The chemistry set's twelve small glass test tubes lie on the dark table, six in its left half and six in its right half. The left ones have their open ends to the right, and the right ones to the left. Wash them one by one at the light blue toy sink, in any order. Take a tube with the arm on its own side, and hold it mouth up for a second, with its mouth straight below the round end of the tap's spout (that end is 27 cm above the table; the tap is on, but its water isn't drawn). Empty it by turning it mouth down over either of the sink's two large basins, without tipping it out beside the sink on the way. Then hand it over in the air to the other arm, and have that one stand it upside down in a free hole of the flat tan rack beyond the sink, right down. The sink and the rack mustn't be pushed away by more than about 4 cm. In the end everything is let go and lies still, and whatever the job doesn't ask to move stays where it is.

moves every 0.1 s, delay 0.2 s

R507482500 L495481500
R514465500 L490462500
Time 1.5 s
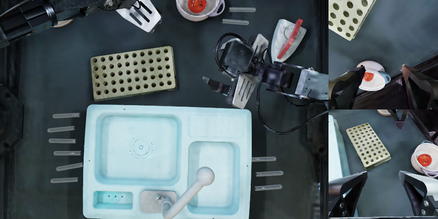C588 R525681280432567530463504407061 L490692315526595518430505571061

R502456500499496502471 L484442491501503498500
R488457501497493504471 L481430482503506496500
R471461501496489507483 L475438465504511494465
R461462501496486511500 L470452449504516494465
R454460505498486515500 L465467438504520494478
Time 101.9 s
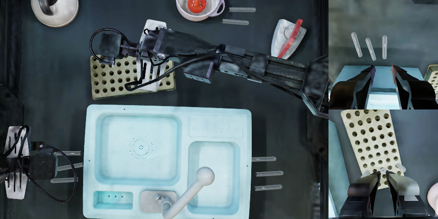C588 R488698283477597505486502401009 L434701227533594499501501600025

R501504499 L503531505503501503500
R500502499500500502492 L501526505503502503500
R500503500501499503492 L501526505503501503500
R500501500501499506492 L501524505502501502500
R500497500501500508492 L498521505502501502500
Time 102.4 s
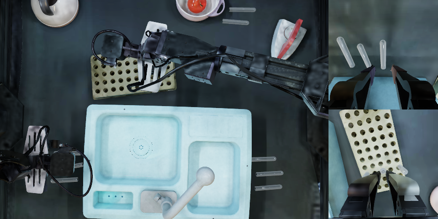C588 R488701283475597505486502401009 L438713227532595500502499600025

R501493500502500513492 L497517505502501502500
R502493500503500516492 L496514504502502503500
R503492500503500518492 L495513504503502503500
R504494500503500518492 L495512504503501502500
R503496500503501516492 L495511504502501502500
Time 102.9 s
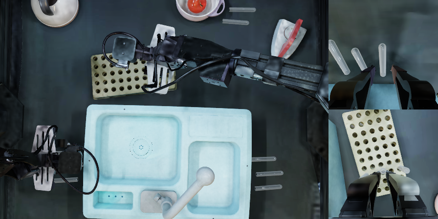C588 R490702282459591507487502401009 L439718227532595500503499600025

R503497500502501514492 L495511503502502502500
R501497500501501509492 L494509504502501503500
R500498501501501505492 L493508505502501503500
R499498501 L493508505502501503475
R499497500 L493508505502501503475
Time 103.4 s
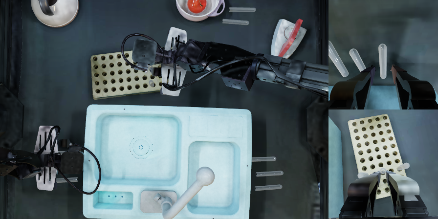C588 R491702282445583509486502401009 L440719227533595500503499600025

R498496500 L492506504502501503488
R499497500 L491506504502501503492
R499497499 L491506504502501503492
R499497499 L491507504502501503492
R498497499 L494504503
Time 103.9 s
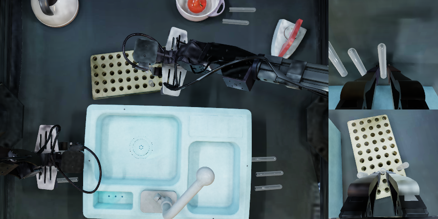C588 R491702282444583510486502401009 L440719228532595500503499600009

R499497499 L496502501501500501492
R499497500 L497500501
R499498500 L498501500
R499498500 L498501500
R499498500 L497502501
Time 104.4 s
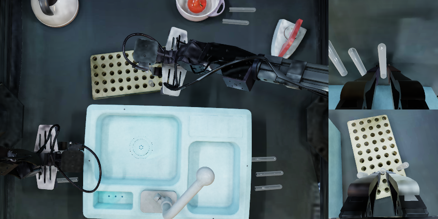C588 R491702282444582510486502401009 L440718228532595500501499600009

R499497500 L497502501
R499498500 L497503500
R499498500 L497503500
R499498500 L497503500
R499498500 L497502500
R499498500 L497502500
L497503501
L497503501
L497502500
L497503500
L497503500
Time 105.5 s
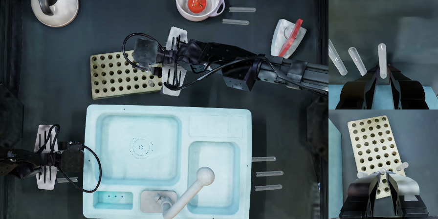C588 R491702283444582510486502401009 L440718228532595500501499600008

L497503501
L497503501
L497503500
L497503500
L497503500
L497503500
L497502500
L497502500
L497503501
L497503501
L497502500
L497503500
R500501499 L494487500
R501504499 L491472501
R500504499 L490450500501501500492
R502507499 L492436498502500500492
R502507499 L496434494499502498492
R503507499 L499438491496505496492
R503507499499500498514 L519451487492510488492
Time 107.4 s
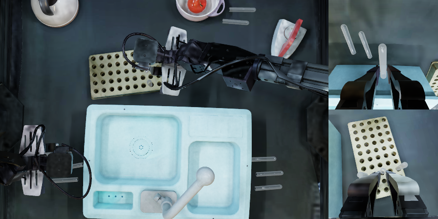C588 R491701283443581510486503401009 L439696227535594500501499600008

R503506498499500498511 L537461483489512481492
R503507498499500498508 L557464488489511471492
R503506500 L569462493491509464492
R502506499 L570460506495505461492
R502506499 L566460517499501461492
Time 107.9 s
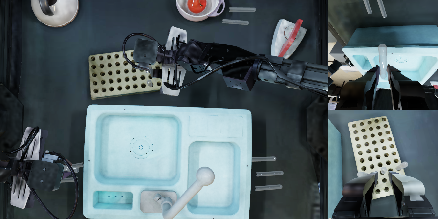C588 R491701283443581510486502401019 L456675221563575479520511597008

R504499499 L554470523501497464492
R506492499 L545479523502496467492
R508480499 L532493516501497472492
R509472499 L523503511499498476492
R512458500 L513508505498500478493
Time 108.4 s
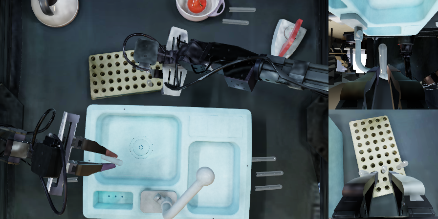C588 R492698282443582510487502401019 L480659230594529480521499598008

R514448501 L505509503497501479492
R517433502499499499500 L506507498496503481492
R520424504 L511505495496504482492
R524426505500497498513 L529507490496505486493
R525432505500495498513 L545508486497506489492
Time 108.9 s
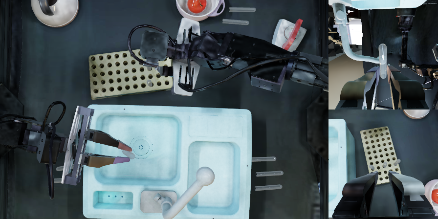C588 R498674281444583508489502401019 L485659231598495478522498598008

R522449503500495498507 L558511482498506491492
R518461503499497498500 L563513480498506493492
R510480501 L553509482499505496493
R504492502 L542502484500503498493
R500499502 L528498488
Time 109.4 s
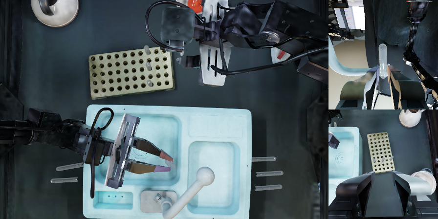C588 R508652281446584505494502400031 L509662225594481472528499596008

R499501503 L520498488
R499501503 L510499490
R499501503 L504501492
R499501503 L500501494
R499501503 L499503495
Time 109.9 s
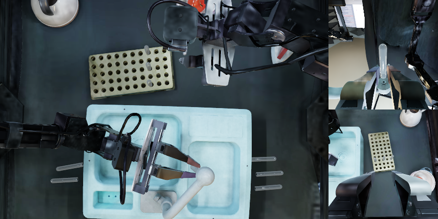C588 R508651281446584504495502400031 L518660223594480472529498596008

R499501503 L499502495
R499502503 L499502495
R498502501 L498503495
R499503501 L499502495
R499503500 L499502495
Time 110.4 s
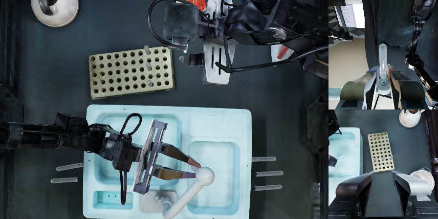C588 R508651282446584505494502400031 L518660223594480472529498596008

R500504501 L499502494
R499504500 L499502495
R499503500 L498503495
R499503500 L499502495
R500502500 L499502497
R500502500 L499502498
